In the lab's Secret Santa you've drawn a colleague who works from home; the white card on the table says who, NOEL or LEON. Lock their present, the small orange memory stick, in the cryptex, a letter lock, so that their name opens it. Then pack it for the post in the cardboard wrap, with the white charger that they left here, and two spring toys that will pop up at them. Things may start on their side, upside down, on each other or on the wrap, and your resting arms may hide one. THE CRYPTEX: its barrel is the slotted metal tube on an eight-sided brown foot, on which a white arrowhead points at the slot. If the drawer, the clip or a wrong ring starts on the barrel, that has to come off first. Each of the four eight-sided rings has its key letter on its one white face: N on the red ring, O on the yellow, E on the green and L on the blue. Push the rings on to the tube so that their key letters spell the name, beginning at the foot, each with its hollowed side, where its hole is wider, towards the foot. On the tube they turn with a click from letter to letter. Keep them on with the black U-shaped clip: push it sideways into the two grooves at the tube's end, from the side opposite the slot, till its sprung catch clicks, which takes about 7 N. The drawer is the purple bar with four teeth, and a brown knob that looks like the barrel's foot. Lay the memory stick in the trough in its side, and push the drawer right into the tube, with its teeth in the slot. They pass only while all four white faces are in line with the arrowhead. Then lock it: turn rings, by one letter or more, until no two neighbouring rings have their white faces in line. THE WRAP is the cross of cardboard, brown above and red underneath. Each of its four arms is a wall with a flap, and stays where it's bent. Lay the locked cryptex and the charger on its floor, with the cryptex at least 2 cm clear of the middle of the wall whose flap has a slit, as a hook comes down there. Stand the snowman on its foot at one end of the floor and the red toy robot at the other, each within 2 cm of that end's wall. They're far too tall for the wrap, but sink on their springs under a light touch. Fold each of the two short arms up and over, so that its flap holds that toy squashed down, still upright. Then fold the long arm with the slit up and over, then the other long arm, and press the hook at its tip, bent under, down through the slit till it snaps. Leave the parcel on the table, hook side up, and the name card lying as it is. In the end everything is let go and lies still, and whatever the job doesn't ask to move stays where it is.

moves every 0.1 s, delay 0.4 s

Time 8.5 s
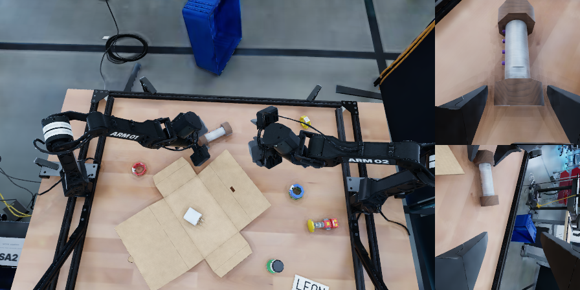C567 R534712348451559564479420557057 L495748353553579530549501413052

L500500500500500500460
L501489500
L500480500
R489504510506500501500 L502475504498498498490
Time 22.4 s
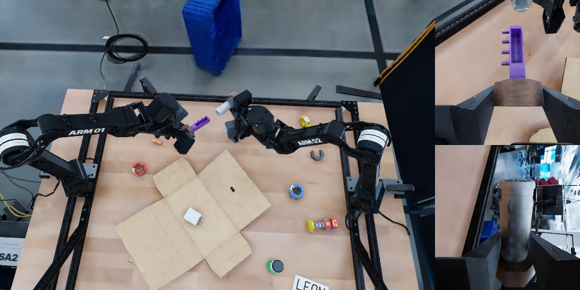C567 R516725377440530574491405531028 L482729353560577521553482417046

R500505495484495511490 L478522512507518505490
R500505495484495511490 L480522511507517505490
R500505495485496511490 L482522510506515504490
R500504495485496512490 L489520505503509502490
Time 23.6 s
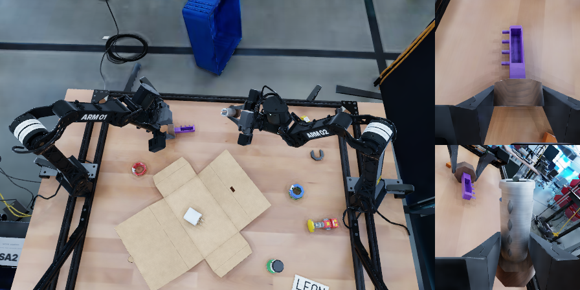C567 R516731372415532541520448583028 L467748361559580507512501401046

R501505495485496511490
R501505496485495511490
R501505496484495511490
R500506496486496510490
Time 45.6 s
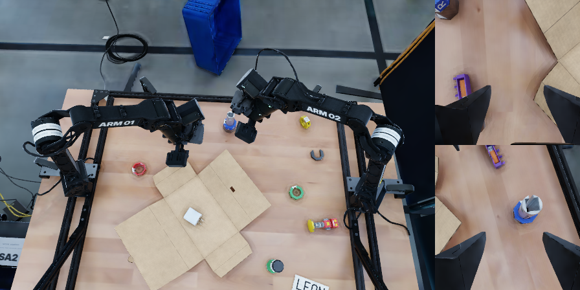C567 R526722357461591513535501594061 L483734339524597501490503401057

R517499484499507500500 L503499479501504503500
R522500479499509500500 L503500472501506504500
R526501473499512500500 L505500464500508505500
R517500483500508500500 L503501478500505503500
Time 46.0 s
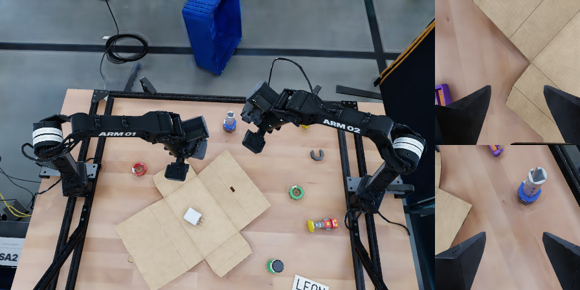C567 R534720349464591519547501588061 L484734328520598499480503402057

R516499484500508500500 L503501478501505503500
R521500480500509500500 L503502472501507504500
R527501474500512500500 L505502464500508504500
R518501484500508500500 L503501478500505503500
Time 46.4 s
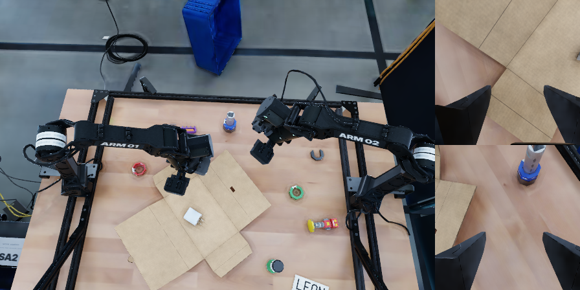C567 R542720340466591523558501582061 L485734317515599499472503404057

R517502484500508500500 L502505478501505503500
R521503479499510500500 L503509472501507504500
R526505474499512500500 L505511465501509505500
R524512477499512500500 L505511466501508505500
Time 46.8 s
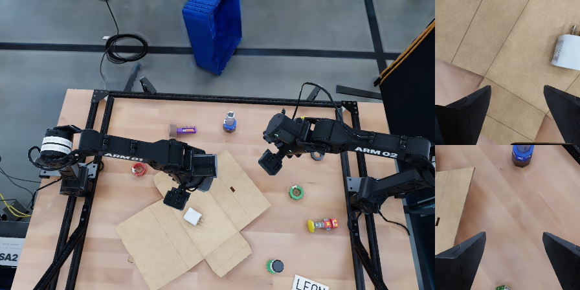C567 R550720332470591527567500574061 L486735306510600499463503407057

R520519479500512500500 L505513467501508505500
R519522480500512500500 L504514466500508504500
R518525481500512500500 L502508480500505502500
R517527483499512501500 L501503494
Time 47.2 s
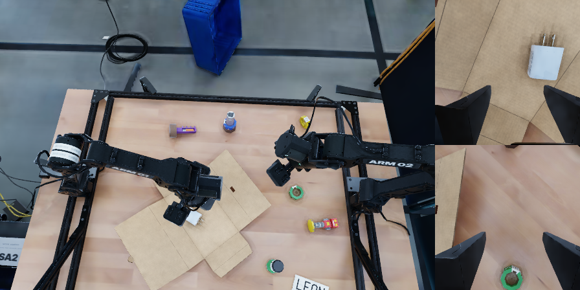C567 R559722323474592531577500564061 L487738294504600500453501412057

R515527485499512500500
R510518490500508500500
R508514491500506500500
R508514492500505500500
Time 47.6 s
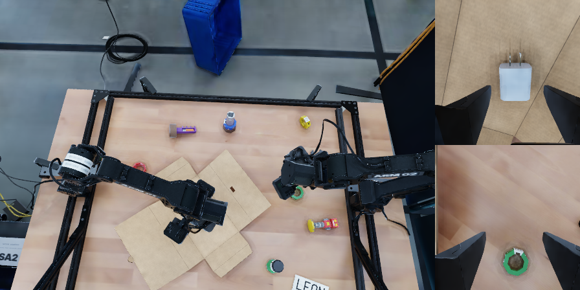C567 R566732315480591535586499551061 L488742286500600500447500415057

R508514492500506500500
R506511494500505500500
R504509495500504501500
R504507496500503501500
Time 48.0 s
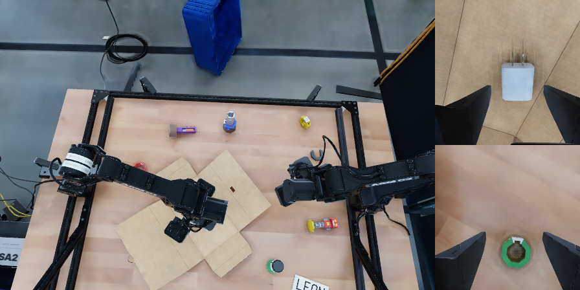C567 R570738311484591537591499542061 L488742286500600500447500415057

R504506497500503500500
R503505497
R502504498
R502504498500502500500
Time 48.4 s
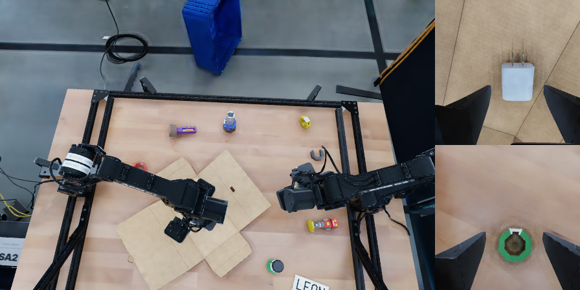C567 R572742309485591538593500537061 L488742286500600500447500415057

R502504498
R502503498
R501502499
hold
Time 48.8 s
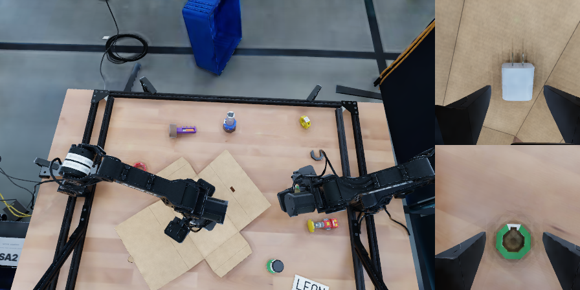C567 R573744308486591539594499535061 L488742286500600500447500415057

hold
hold
R500509500500501500500 L500506500
R499516500 L500511500
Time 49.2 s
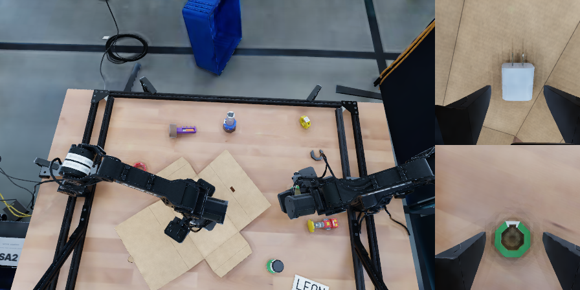C567 R573745307487591539594499534061 L488742286500600500447500415057

R499517499 L500511500
R499513499 L500508499
R500507500 L500505500
R500503500 L500506500
L501506500
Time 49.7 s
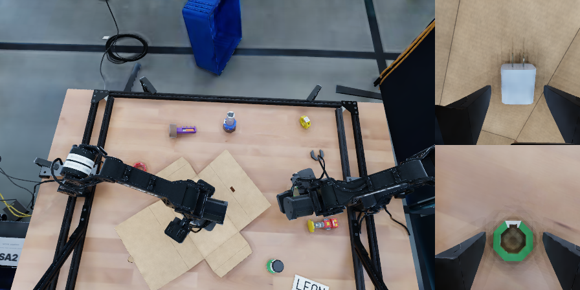C567 R573749307487591539594499533061 L488745286500600500447500415057

L500507500
L501506500
L500505500
L501505500
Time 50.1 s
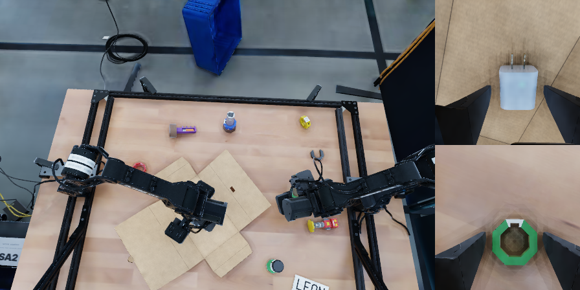C567 R573751307487591539594499533061 L487748286500600500447500415057

L501505500
L501504500
hold
hold
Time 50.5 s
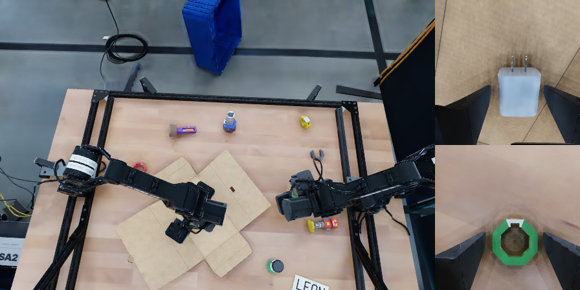C567 R573751307487591539594499533061 L487750286500600500447500415057

hold
hold
R500499500500501500460 L500500500500501501460
R500500500500501500460 L500500499500501501460
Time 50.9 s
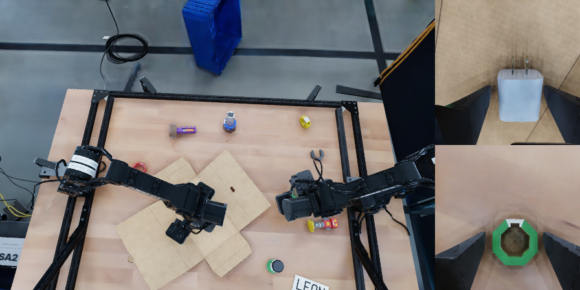C567 R573751307487591539594499533061 L488751286500600500447500415057

R500500500500500500460 L500500500500500500460
R500500500500500500460 L500500500500500500462
R500500500500500500460 L500500500500500500461
R500500500500500500460 L500500500500500500461
R493489507501494501490 L505494505501506500490
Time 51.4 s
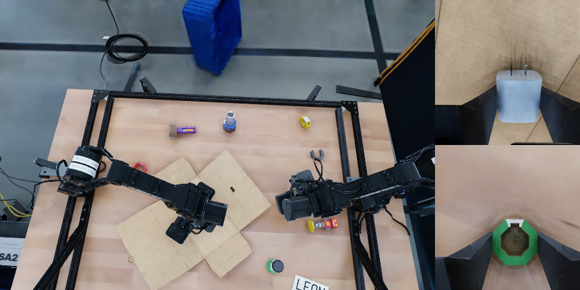C567 R573751307487591539595499532044 L488751286499600501447500415039

R486477515503488501490 L510488509501512500490
R486477515504488502490 L511488508500512499490
R483484517504489502490 L512493510500511500490
R479489522504489501490 L515497512500512500490
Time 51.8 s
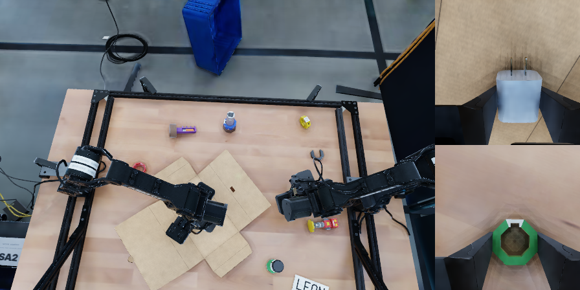C567 R572750308486591539594500534044 L488751286499600500446500416039

R475488527504488501490 L516498514501513500490
R475489526504488502490 L516499513501512499490
R475489525503488502490 L515501511500510499490
R475489526504487501490 L514502511500510500490
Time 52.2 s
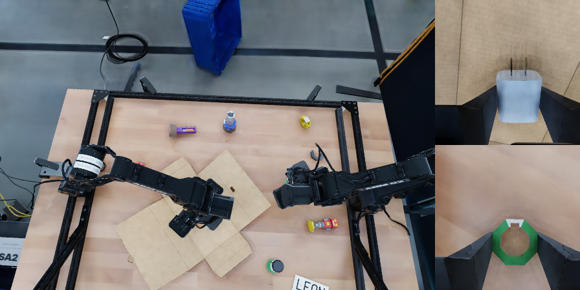C567 R565743316477589540587500550044 L494747291500600501432500427039

R485493515502492501490 L508501507500506500490
R485493516502493501490 L504504503
R479491520503491501490 L501508500
R475488526504488502490 L501509500
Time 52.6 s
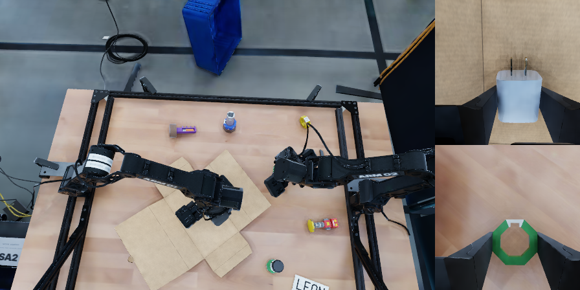C567 R556739326469587539577499564044 L500748295500600501421500438039

R485493515503492501490 L500505499
R485493516502492501490
R479491520503490501490
R475488527504488502490
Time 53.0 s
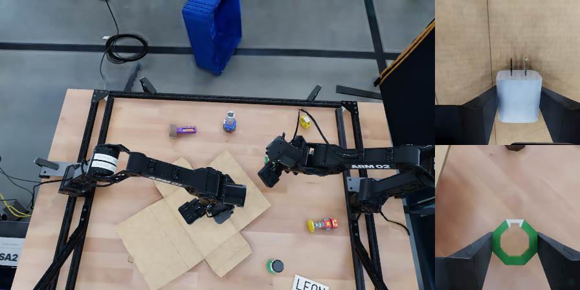C567 R548736334462585538568497573044 L500750296500600501420500440039

R484493515502492501490
R485493516502493501490
R479491520503490501490
R475488526504488502490
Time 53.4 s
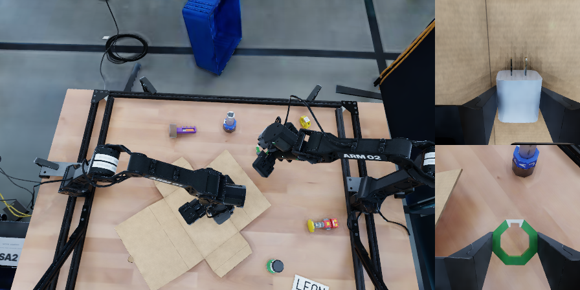C567 R541733342456583535558496582044 L500751296500600501420500440039

R485493515503492501490
R485493515502492501490
R480492521503490501490
R477489525504489502490
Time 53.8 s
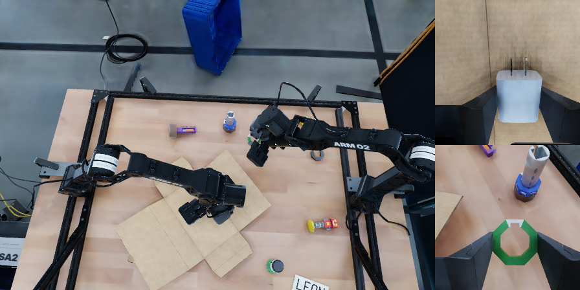C567 R534730350451581532547494588044 L500751296500600501420500440039

R485493515502493501490
R488495512501494501490
R488496511502494501490
R488495512502494501490
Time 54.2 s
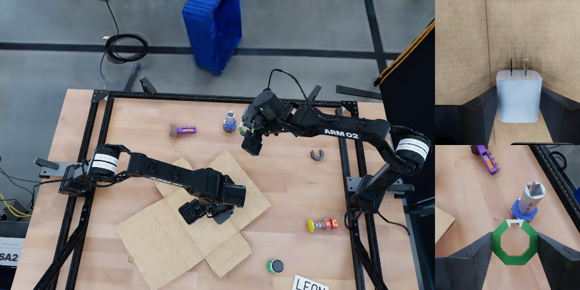C567 R527727358445579528536492593044 L500751296500600501420500440039

R491496509501495500490
R492496507501496500490
R494497506501497500490
R495498505
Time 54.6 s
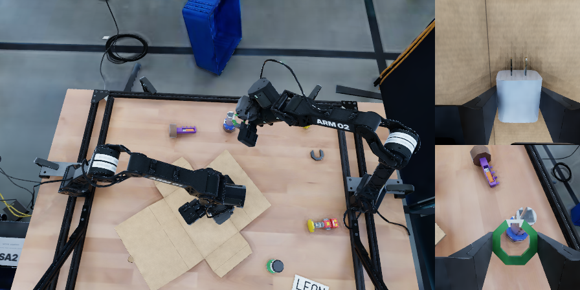C567 R522725363442577525528490595044 L500751296500600501420500440039

R496498503501498501490
R496498504
R497498504500498500490
R496498504
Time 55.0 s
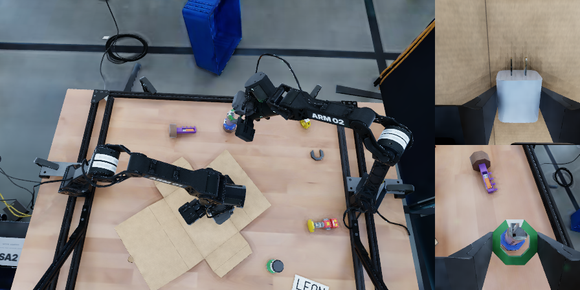C567 R519724366441577523524490596044 L500751296500600501420500440039

R496498502501498500490
R498499501
hold
hold
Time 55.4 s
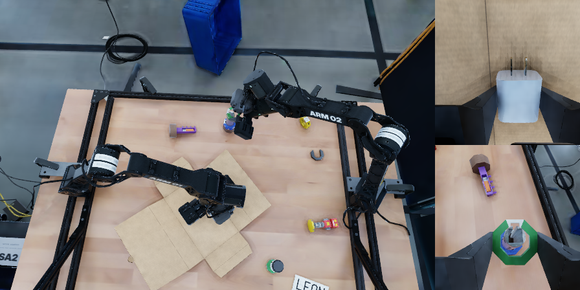C567 R518724367440577522522490597044 L500751296500600501420500440039

hold
hold
hold
L501500500500500500514
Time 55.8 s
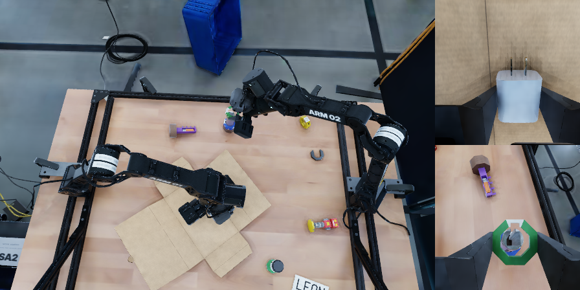C567 R518724368440577522521489597044 L500751296500600501420500440039

L500500500500500500514
L501500500500500500513
hold
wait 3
R498504501500499502490 L500485500
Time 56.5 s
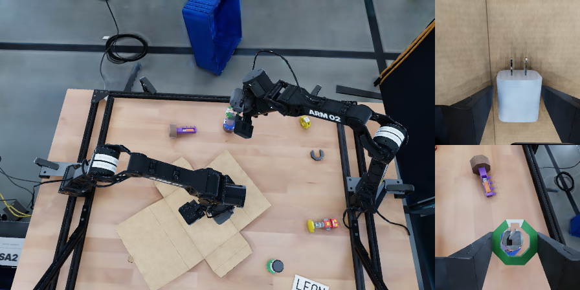C567 R518724368440577522521489597044 L501751296500600501420500440052

R497510502500499504490 L499470501
R497513501500499503490 L499477501
R499514500 L500493501
R498510501
R496507502
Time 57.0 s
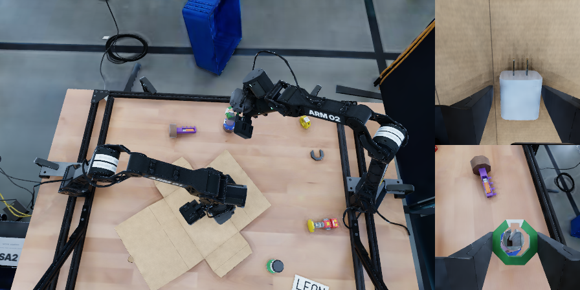C567 R517725368437575521521489597044 L501745296500600501420500440052

R497505502496500493490
R499504500492500487490
R501502500490500483490
R501504499489500482490
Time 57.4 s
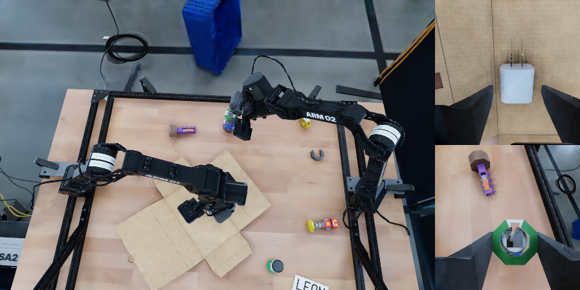C567 R517730369437575521521490597044 L501743296500600501420500440052

R501511500493500490490
R501516500498500497490
R499518500
R499509500
